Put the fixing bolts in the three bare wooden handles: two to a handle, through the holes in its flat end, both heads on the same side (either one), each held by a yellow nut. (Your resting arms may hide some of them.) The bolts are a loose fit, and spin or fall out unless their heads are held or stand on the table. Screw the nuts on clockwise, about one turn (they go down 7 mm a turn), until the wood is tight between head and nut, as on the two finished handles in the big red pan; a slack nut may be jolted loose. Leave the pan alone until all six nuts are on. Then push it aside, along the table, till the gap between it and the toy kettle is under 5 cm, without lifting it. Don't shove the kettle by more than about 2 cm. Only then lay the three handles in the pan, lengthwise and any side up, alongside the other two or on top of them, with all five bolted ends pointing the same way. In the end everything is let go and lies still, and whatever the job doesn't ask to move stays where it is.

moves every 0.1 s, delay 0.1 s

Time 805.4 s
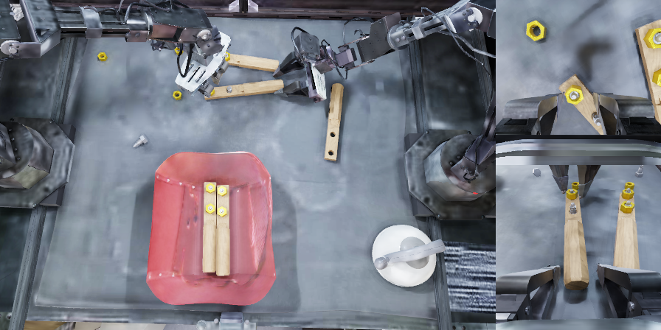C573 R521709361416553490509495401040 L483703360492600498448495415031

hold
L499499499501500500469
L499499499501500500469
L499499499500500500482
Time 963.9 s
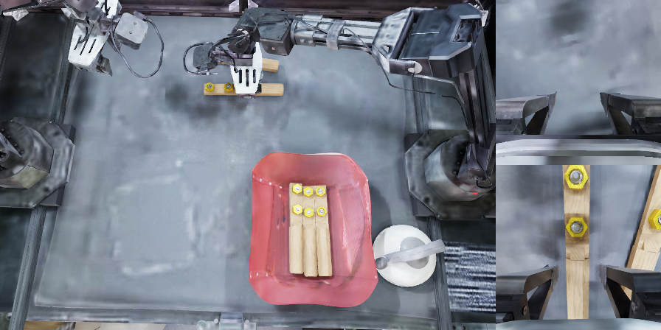C573 R508708359500600495496495400043 L436679357515599501526495597048

R502504499
R501502500
hold
hold
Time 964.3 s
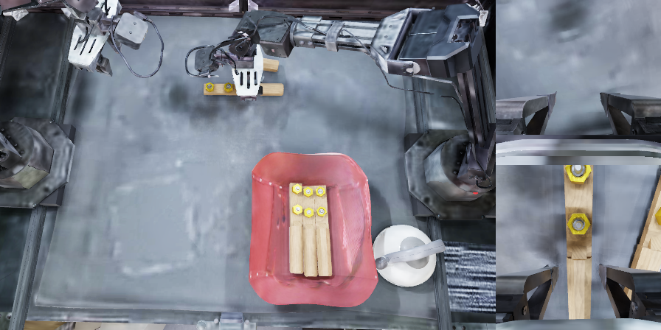C573 R509709359501600495496495400043 L436679357515599501526495597048

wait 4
R500500500500500500460
R499499500500500501460
R499499500500500501470
R500500500500500500475
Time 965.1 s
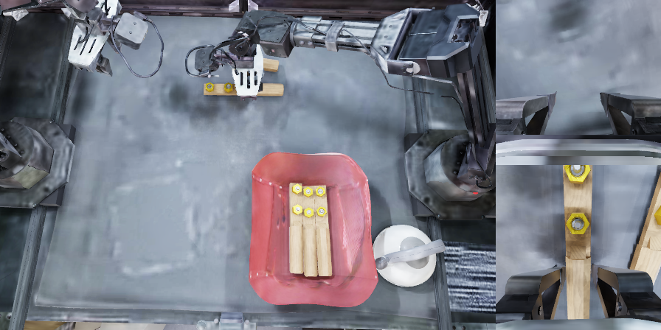C573 R509709359501600495496495400026 L436679357515599501526495597048

R500500500500500500475
R500500500500500500475
R500492500
R500483500
R500461496500502501490
R500439493500504501490
R499428475500514503490
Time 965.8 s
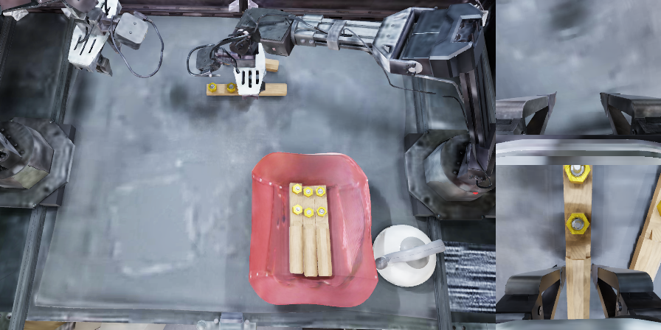C573 R511705357504600493494493400026 L436679357515599501526495597048

R501428457500521504490
R504437442499526504490
R509444436498527503490
R512455432498530502490
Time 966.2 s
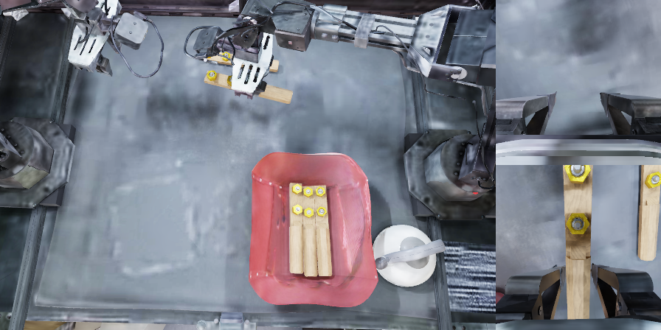C573 R511684343499600492465492406026 L436679357515599501526495597048

R514464430498532502490
R514476426498534503490
R514485424498535504490
R515492423498535504490
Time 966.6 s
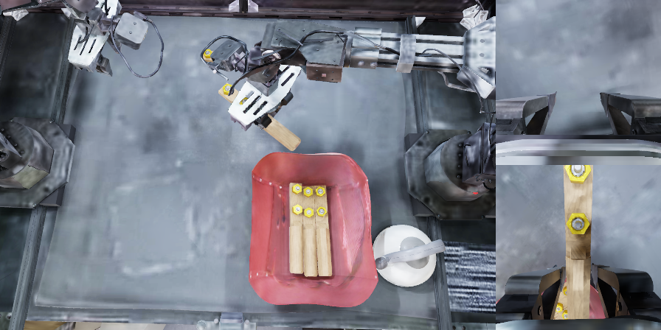C573 R515674318494599491428489431026 L436679357515599501526495597048

R515494424498535504490
R515495425499534504490
R514496426500534504490
R515507430500532504490
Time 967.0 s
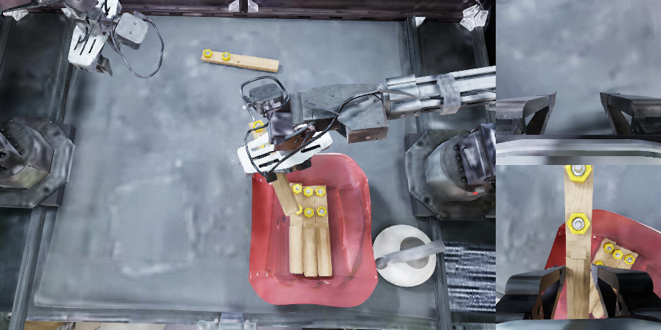C573 R518673290487599494405485473026 L436679357515599501526495597048

R514517434501531504490
R509536457501519503490
R505552478501508501490
R501550496502503499490
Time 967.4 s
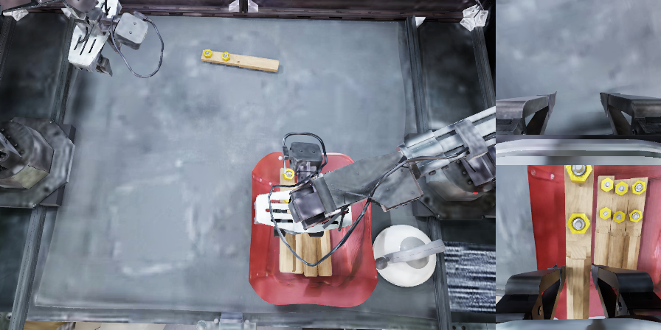C573 R522680269481598498402481506026 L436679357515599501526495597048

R500538501
R500521502
R501511501
R501505501
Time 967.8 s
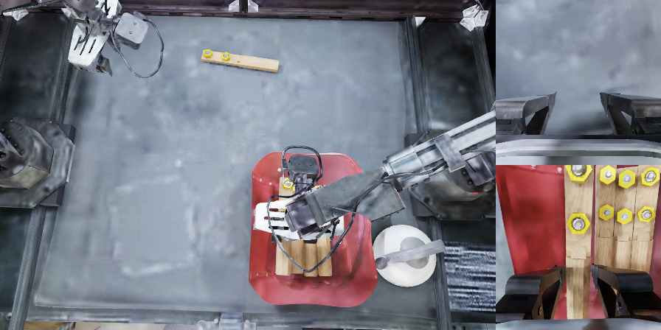C573 R521691269481598499402481509026 L436679357515599501526495597048

R501504501
R501504501
R501504501
R501503501
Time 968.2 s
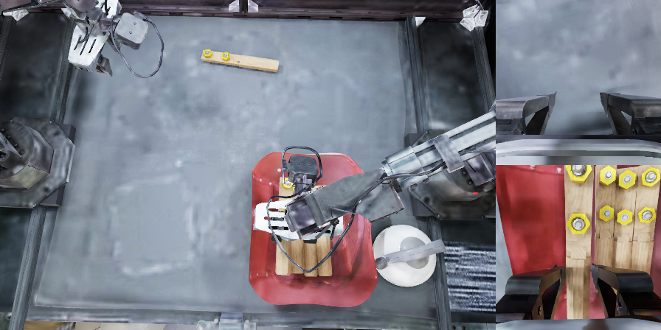C573 R521692269481598499402481509026 L436679357515599501526495597048

hold
hold
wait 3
R500505499
R500510499
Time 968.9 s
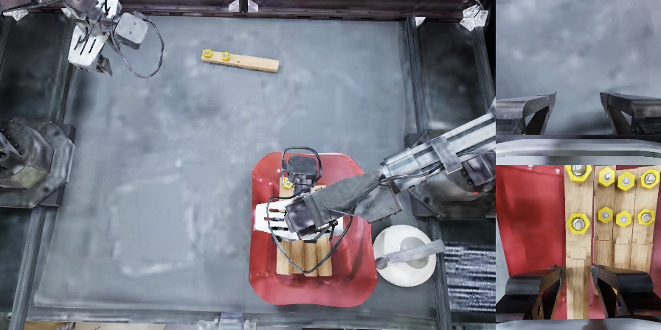C573 R522693269482598500402482508026 L436679357515599501526495597048

R500518500
R500522500
R500521500
R500520500
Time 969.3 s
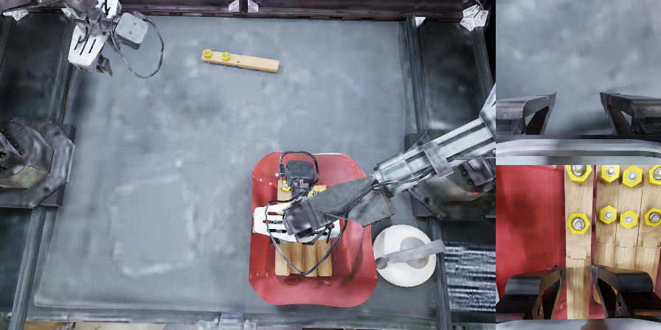C573 R521698269482598500402482508026 L436679357515599501526495597048

R500515500
R500512500
R500507500
R501504501
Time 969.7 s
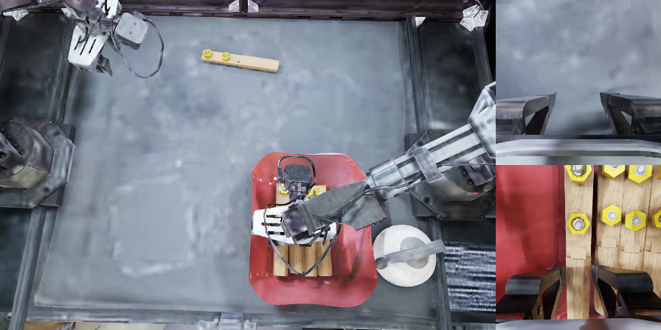C573 R521703269482598500402482507026 L436679357515599501526495597048

R501502501
hold
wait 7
R500500500500500500514
R500499500500500500507
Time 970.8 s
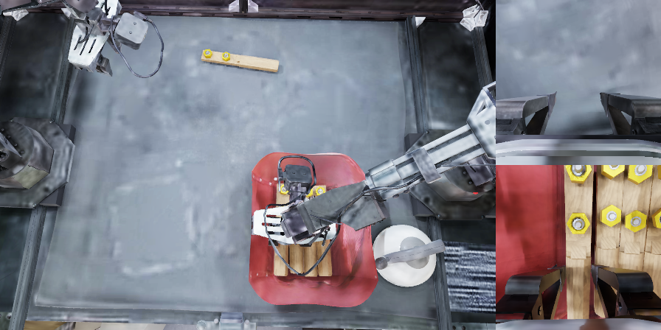C573 R521704269482598500402482508026 L436679357515599501526495597048

R500499500500499500505
hold
R501491500
R502484500
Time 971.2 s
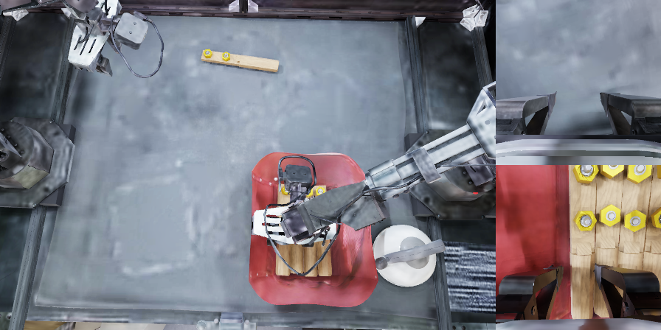C573 R521704269482598500402482508033 L436679357515599501526495597048

R502468500
R500454498
R495442510499495502500
R491436522499490502500
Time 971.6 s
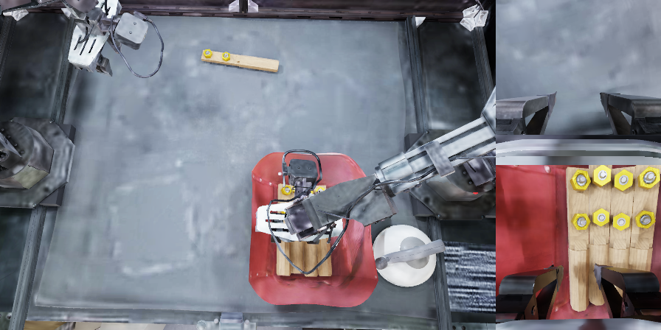C573 R523695270484599501401484506033 L437679357515599501526495597048

R486454548499483501500
R482474568499477500500
R481488579499475500500
R481490579499475500500
